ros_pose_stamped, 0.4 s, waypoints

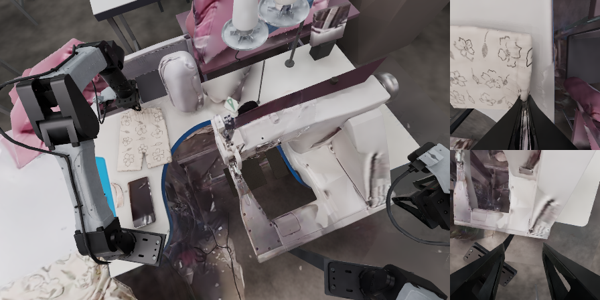R 202 -334 251, 22 20 -95, 64 -77 -2, 60. L 457 440 58, -8 -3 -100, 95 30 -9, 8. Camera 92 13 712, 33 11 -94, 13 -99 -7
right_pose: {position: {x: 0.2020, y: -0.3344, z: 0.2505}, orientation: {x: -0.931, y: -0.333, z: -0.140, w: 0.059}}
right_gripper: {position: 0.0600}
left_pose: {position: {x: 0.4568, y: 0.4402, z: 0.0584}, orientation: {x: -0.589, y: -0.807, z: 0.035, w: 0.025}}
left_gripper: {position: 0.0084}

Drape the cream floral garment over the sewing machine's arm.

right_pose: {position: {x: 0.2026, y: -0.3348, z: 0.2513}, orientation: {x: -0.930, y: -0.334, z: -0.141, w: 0.058}}
right_gripper: {position: 0.0613}
left_pose: {position: {x: 0.4086, y: 0.4237, z: 0.2284}, orientation: {x: -0.605, y: -0.788, z: -0.093, w: -0.071}}
left_gripper: {position: 0.0000}
